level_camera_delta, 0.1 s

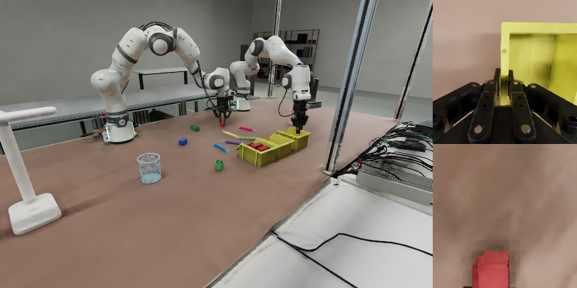R 44 469 1476, 1 100 -1, 97 -1 -22, 23. L 465 433 1186, 4 99 -16, -79 -7 -61, 10. Camera 505, 0 40 92, 100 0 0

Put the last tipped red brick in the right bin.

R506442466501507502477 L500500500500500500490
